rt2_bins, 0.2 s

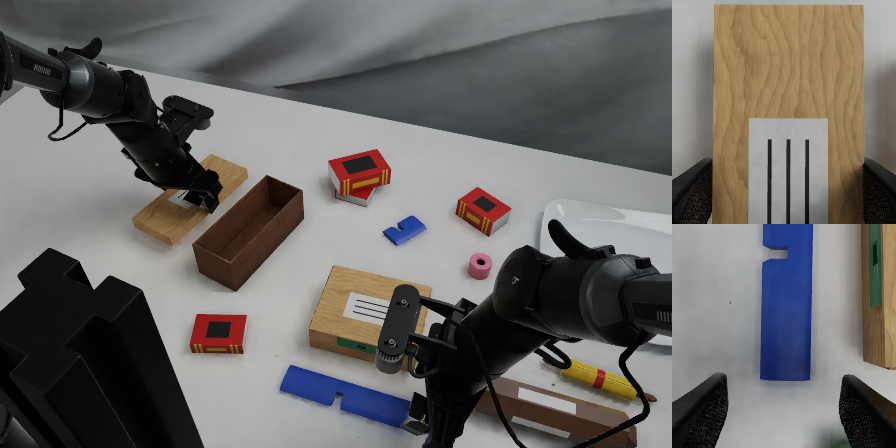R 206 -76 56, 0 34 -94, 100 1 0, 59. L 421 321 41, 32 -7 -94, -22 -98 0, 72. Camera -100 -86 616, 66 23 -72, 32 -95 0

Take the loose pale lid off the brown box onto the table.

0 128 128 128 128 128 128 102 128 129 126 128 131 128 97
